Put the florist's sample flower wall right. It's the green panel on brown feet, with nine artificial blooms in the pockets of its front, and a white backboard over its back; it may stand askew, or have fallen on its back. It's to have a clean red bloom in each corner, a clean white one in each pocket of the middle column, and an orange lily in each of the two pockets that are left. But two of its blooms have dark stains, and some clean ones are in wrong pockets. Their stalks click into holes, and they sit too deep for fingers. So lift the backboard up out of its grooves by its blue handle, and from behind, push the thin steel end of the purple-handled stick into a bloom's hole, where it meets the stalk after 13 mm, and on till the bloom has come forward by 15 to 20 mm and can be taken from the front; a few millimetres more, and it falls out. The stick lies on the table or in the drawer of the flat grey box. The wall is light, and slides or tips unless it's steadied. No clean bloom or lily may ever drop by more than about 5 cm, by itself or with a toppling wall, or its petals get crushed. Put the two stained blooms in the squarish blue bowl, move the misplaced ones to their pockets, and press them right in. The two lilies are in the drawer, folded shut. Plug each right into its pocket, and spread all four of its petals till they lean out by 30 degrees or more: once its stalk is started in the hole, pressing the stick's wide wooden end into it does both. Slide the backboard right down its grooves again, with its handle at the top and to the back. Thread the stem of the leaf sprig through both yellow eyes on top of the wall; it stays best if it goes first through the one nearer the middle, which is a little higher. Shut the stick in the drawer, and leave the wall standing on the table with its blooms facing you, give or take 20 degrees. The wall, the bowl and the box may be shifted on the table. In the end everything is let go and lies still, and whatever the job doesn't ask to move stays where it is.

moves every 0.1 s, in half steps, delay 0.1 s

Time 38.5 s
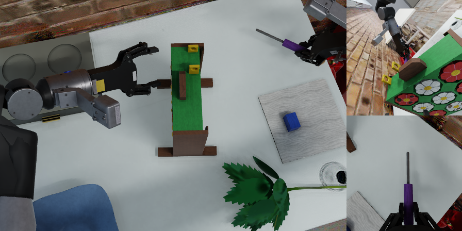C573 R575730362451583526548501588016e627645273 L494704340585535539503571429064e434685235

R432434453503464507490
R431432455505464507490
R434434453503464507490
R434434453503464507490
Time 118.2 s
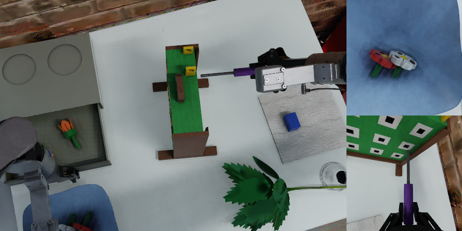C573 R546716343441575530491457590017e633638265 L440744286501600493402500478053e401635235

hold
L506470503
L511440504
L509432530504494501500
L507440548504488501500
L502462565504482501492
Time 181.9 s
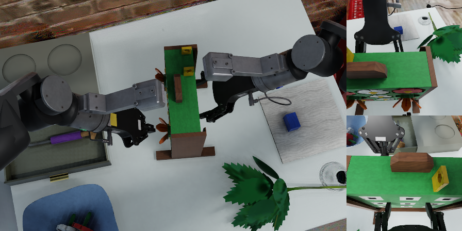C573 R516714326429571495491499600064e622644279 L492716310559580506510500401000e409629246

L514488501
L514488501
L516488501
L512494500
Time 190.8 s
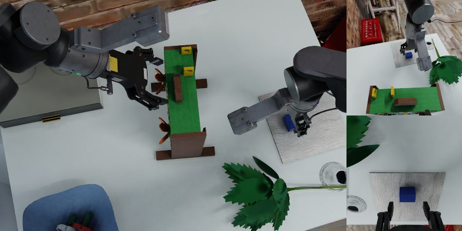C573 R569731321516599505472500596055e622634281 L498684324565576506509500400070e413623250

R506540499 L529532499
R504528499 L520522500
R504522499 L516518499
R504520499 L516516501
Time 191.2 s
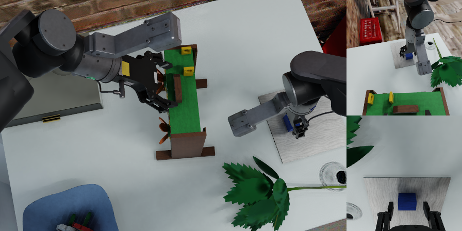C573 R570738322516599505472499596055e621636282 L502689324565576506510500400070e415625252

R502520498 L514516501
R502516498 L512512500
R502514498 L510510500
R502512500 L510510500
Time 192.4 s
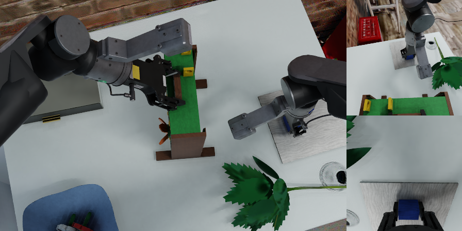C573 R571743322517598504472500596036e620638283 L505694325564576506509500400052e417627254

hold
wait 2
R498470502500500502490
R496440501501500504490
R482430509501500518490
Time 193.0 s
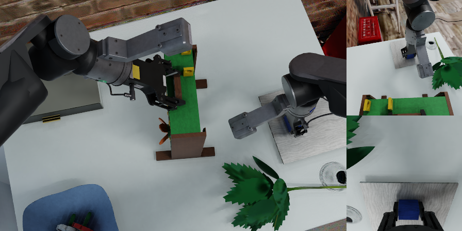C573 R571740321516599503472501596036e621637282 L505694325564576506510500400052e417627254

R470434509498502530490
R470436511498504534490
R468436508497504538490
R468436510499504538490
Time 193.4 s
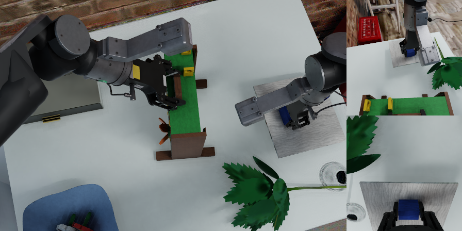C573 R564727322495600500473498596036e627633275 L505694325564576506510500400052e417627254

R468438510499504536490
R466438510497504536490
R468438510497504538490
R469438513497504538490
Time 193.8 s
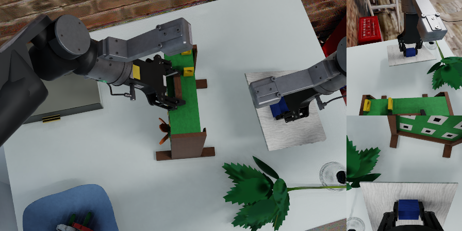C573 R556714322467594497476494597036e632632268 L505694325564576506510500400052e417627254

R472440511497504536490
R470440511497504536490
R470440509497504536490
R470442509497504538490
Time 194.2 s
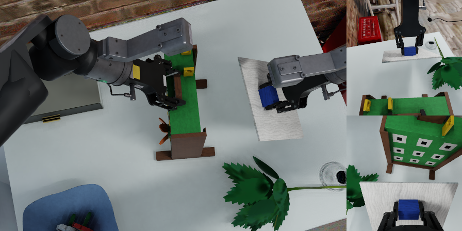C573 R549703323445583495479492597036e634632264 L505694325564576506510500400052e417627254

R470442509495504538490
R470442509495504536490
R470442509497502536490
R470442507497502536490
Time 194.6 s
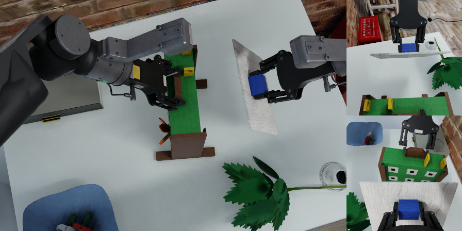C573 R541689324421561493484490598036e635632263 L506694325564576506510500400052e417627254

R468444506495504536490
R466444506495504536490
R467444504495502536490
R465444504495502536490
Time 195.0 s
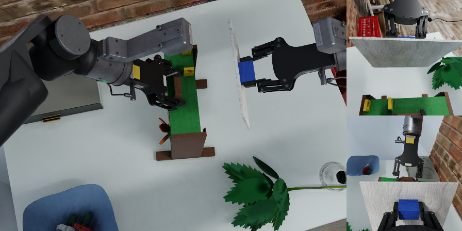C573 R533676326407537494489489599036e635632263 L506694325564576506510500400052e417627254

R463446503495502536490
R443444498496500522490
R424444494499500508490
R447454490501498506490
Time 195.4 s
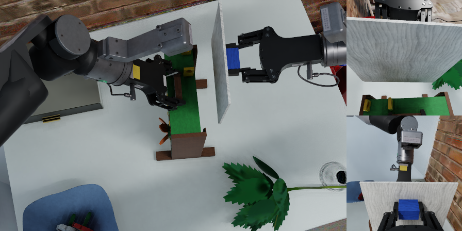C573 R526666327402519495493491599036e633633266 L506694325564576506510500400052e417627254

R483480493e497510504
Re500512498
hold
hold
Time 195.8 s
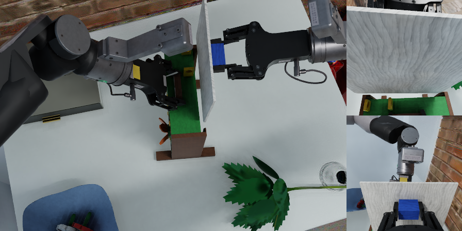C573 R519660326402516494492491599036e632634267 L506694325564576506510500400052e417627254

hold
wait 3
R500506500
R498510500
R498514500502498500490
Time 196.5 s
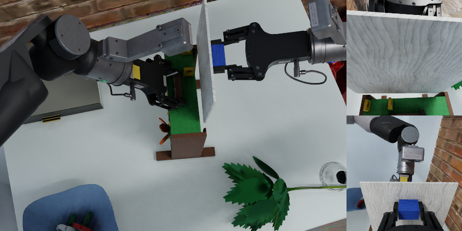C573 R519661326402516494492491599036e632635267 L506694325564576506509500400052e417627254

R498512498
R498512498
R496512499
R496514499
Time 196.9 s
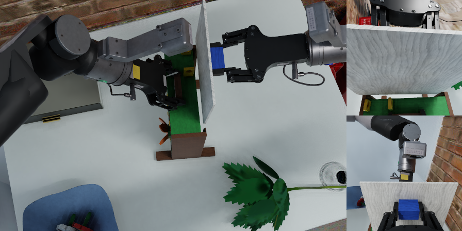C573 R519663325402516493492490599036e632635268 L506694325564576506509500400052e417627254

R496512499
R494508497
R489504496
R489502494
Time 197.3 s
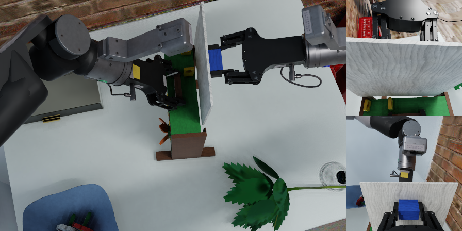C573 R518665325402516494492490599036e632635268 L506694325564576506509500400052e417627254

R494502491
R496502487
R498502487
R501502486498498502490
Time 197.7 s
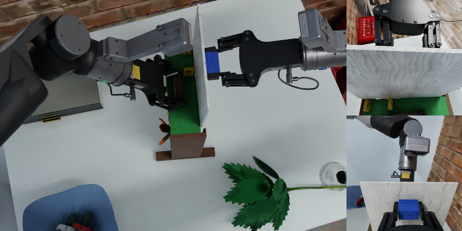C573 R517665324402517494492490599036e632635268 L506694324564576506509500400052e417627254

R501502486
R500500488
R499504496496500499490
R499508504492500499490
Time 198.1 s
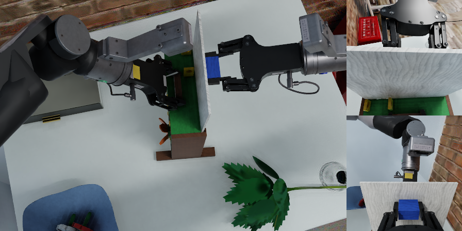C573 R518666322402516493491491599036e632635268 L506694325564576506509500400052e417627254

R499510506492498500490
R497510504494498501490
R497512504494500499490
R498512502
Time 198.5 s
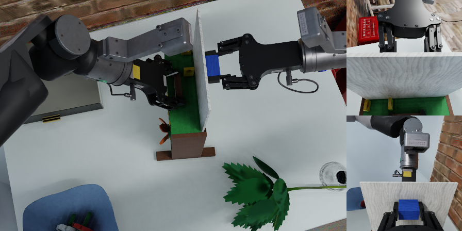C573 R518667324402516492491495599036e631636269 L506694325564576506510500400052e417627254

R500512502
R500512502
R500512502498500500490
R498512502
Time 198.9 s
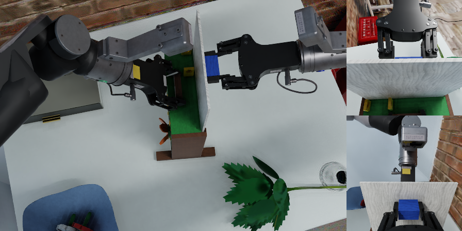C573 R518669325402516492491497600036e631636270 L506694325564576506509500400052e417627254

R500512502496500501490
R500512502
R500512502
R498506500
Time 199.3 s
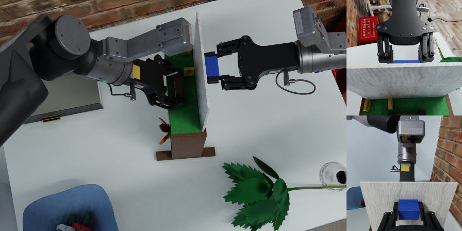C573 R518672325402516492491499600036e630637271 L506694325564576506509500400052e417627254

hold
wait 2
R498532500
R500562502
R500550500
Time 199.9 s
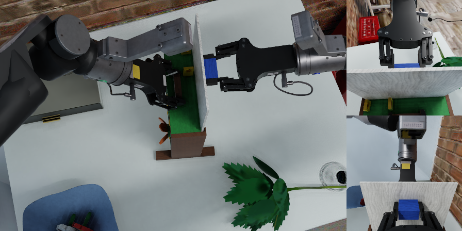C573 R517676325402515491491498600036e629638272 L505694325564577506510500400052e417627254

R500548500
R500560502
R500548500
R500548500
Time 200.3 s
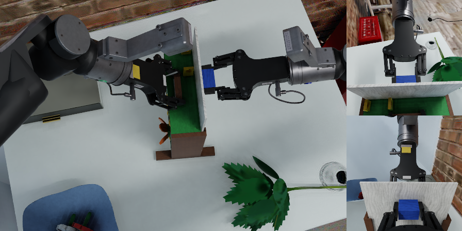C573 R517686325402516491491498600036e627642274 L505694325564576506510500400052e417627254

R500558502
R500550500
R500542500
R500542502
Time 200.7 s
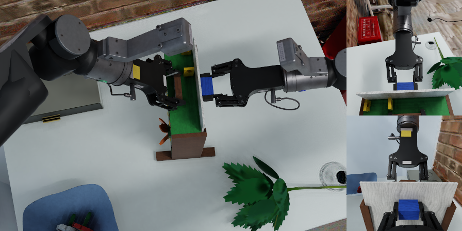C573 R517695325402515491491499600036e624645276 L506694325564576506510500400052e417627254

R500546500
R500526500e494520499
R500520500e496520497
R500520502
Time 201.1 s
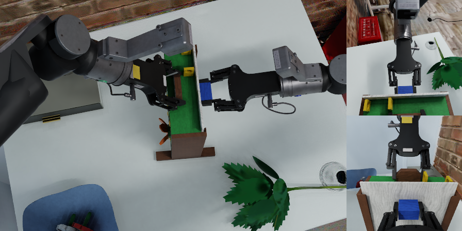C573 R517702325402516491491499600036e622649277 L506694325564576506509500400052e417627254

R500522500
R500516500
R500512500
R500512500
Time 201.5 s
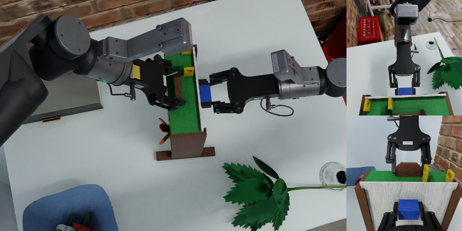C573 R517706325402516492491499600036e621651278 L506694325564576506510500400052e417627254

R500512500
R500514500
R500514500
R500510500
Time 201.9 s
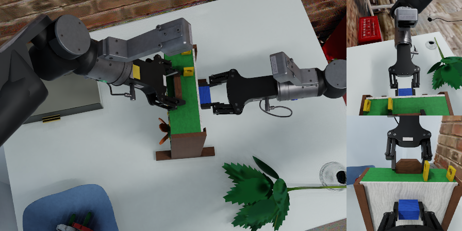C573 R517707325402515491491498600036e620652278 L505694325564576506509500400052e417627254

R500510498
R500510498
R500510498
R500508498
R500508498
R500508498
R500508498
R500508498
R500508498498500498520
R500508498498500498520
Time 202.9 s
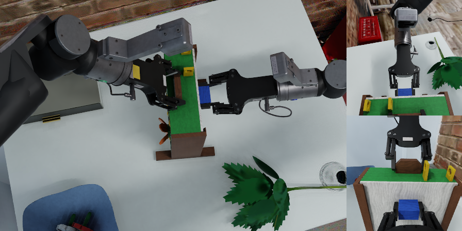C573 R517708326401515492491498600037e620652278 L506694325564576506510500400052e417627254

R500506498498498498515
R500504498
hold
hold
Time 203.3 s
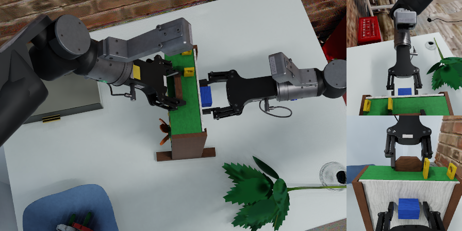C573 R517709325402516491491499600054e620652278 L506694324564576506509499400052e417627254

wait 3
R530496502
R560492503
R549496509
R547500499504506489500
R558500482506506481500
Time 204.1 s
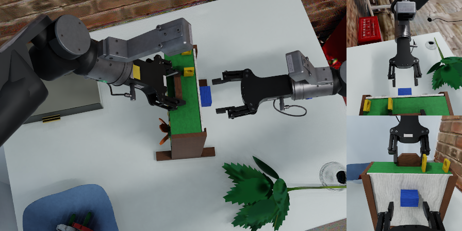C573 R525708326402516491490499600054e622651277 L506694325564576506509500400052e417627254

R553498488505506487500
R548500481507506483495
R556508470509506475495
R554502473508508479500
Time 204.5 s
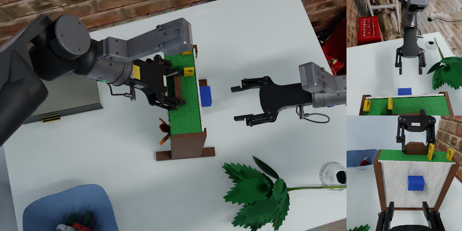C573 R534709322405529495494496600053e630643269 L506694325564576506509500400052e417627254

R554502473508508477495
R561504467509508473500
R554502473508506477500
R552502471506506477500
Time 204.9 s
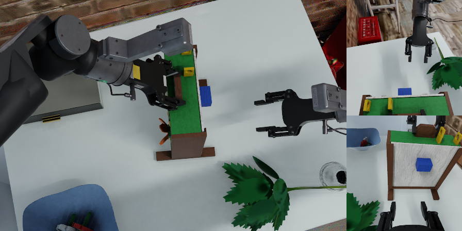C573 R546711316412547502497490599046e637634258 L506694325564576506509500400052e417627254

R559504468509508473500
R552500473508508479500
R552500473508508479493
R561506469509508473493
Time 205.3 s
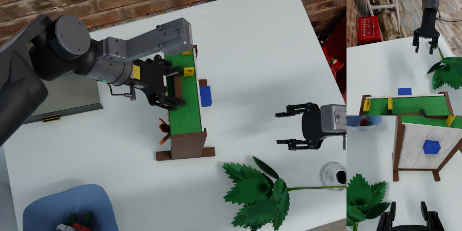C573 R558713309423563510500484599044e641625245 L506694325564576506509500400052e417627254

R552504471506508477495e501452453
R547506466506506479495e496450458
R554518453507506475500
R546514460506506481500
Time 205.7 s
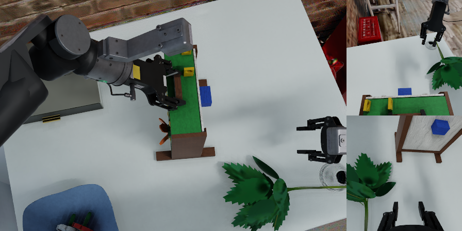C573 R569714303436574518501478597036e641617235 L506694325564576506509500400052e417627254

R531520453503504484500
R527530444503504484500
R524530439502504488500
R515518462499504494500
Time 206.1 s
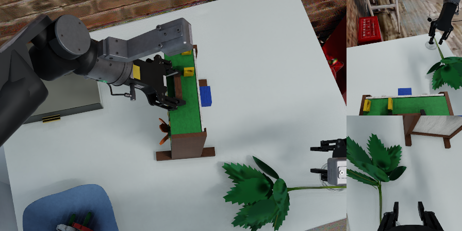C573 R576719294446581523501473596035e639610228 L506694325564576506509500400052e417627254

R510516467499502496500
R508518467501502494500
R507520463
R506516471500502498500e494482509
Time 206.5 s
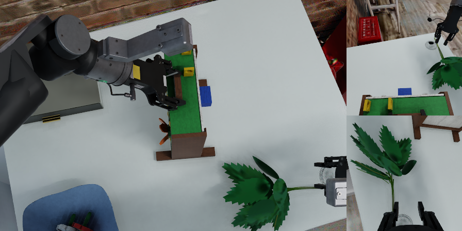C573 R578723287449583525502472596035e638607226 L506694325564576506509500400052e417627254

R506512477e493482513
R504512476499500496500
R505508485
R503506486
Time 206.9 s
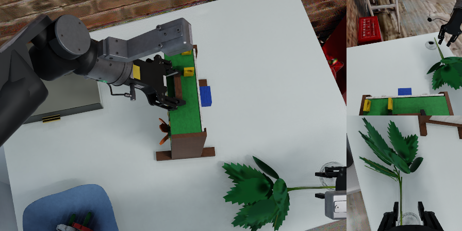C573 R578726283451583526502471596035e638605228 L506694325564576506509500400052e417627254

R505506487
R503506486500500498500
R503506486
R502504490e498490512
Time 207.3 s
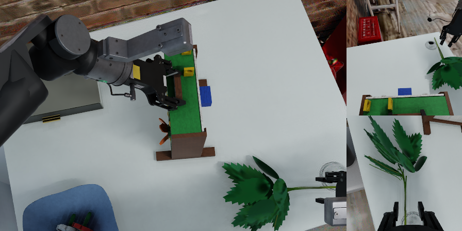C573 R579727281452584526501471596035e638604228 L506694325564576506509500400052e417627254

R503502496e498492512
hold
hold
hold
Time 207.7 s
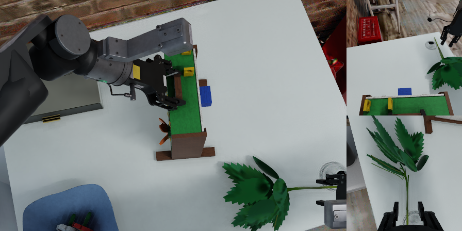C573 R579727280452584526502471596035e637604230 L506694325564576506509500400052e417627254

R489520506
R480538510
R476538510
R482528507
R486522508
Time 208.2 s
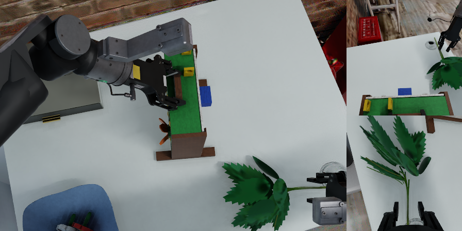C573 R576733282452584526502471596035e639609234 L506694325564576506509500400052e417627254

R489520506
R489518504
R493516503
R495512503
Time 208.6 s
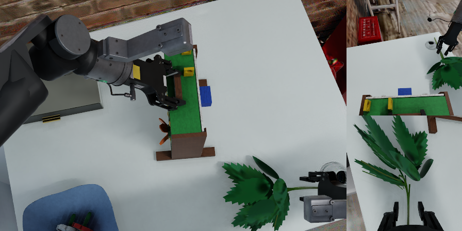C573 R573737283452584526501471596035e640614239 L506694325564576506509500400052e417627254

R495512505
R495512505
R495510503
R498504500500502500482
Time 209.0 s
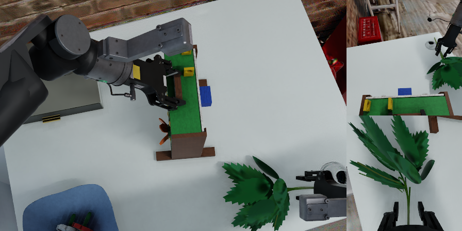C573 R572739284452584526501471596035e640616240 L506694325564576506509500400052e417627254

R502500500500502500482
R502498498498500500471
R502498498498500500480
R502496502502500498489
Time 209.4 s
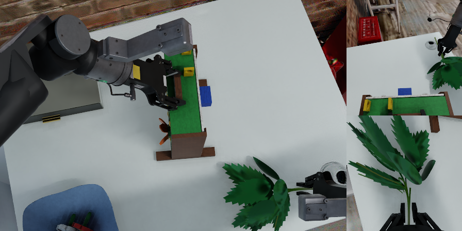C573 R572740283452584525502472596011e640617241 L506694325564576506509500400052e417627254

R502498502502500498490
R502498500500500500491
R502500500500500500491
hold
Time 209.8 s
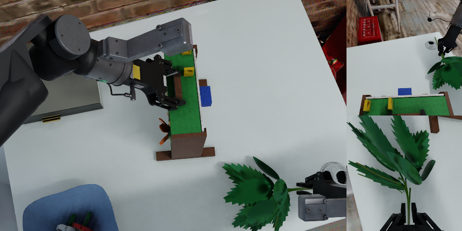C573 R572739284452584526501472596010e640617241 L506694325564576506509500400052e417627254

hold
R498472512
R494442521
R481430527504492503491
R471434523507482505491
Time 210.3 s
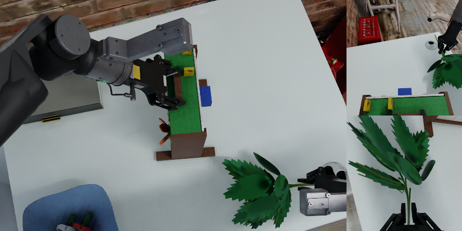C573 R571733285452584524500472596009e640613237 L506694325564576506509500400052e417627254

R460440519509472506491
R452444516509464506491
R444442516511462508491
R444444516510462510491
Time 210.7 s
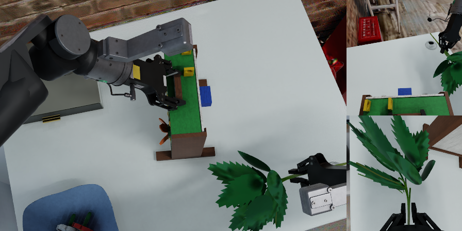C573 R562721288443581517481468593009e640612235 L506694325564576506509500400052e417627254

R444444514510462510491
R446446516511462508491
R444446516511462508491
R444444516510462510491
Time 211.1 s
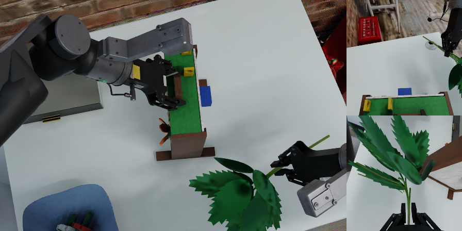C573 R551710290436576504458461582009e641617238 L506694325564576506509500400052e417627254

R444444516510462510491
R444444516510462510491
R442442516510462510491
R442444516510462510491
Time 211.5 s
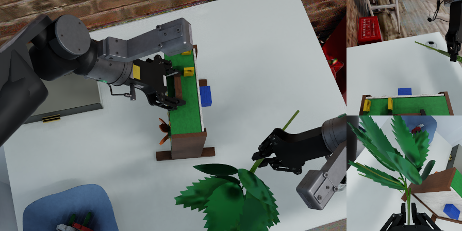C573 R540699291432572489440453565009e640625247 L506694325564576506509500400052e417627254

R441444513510462510491
R441442513510462510491
R441444513510462512491
R441446513510462512491
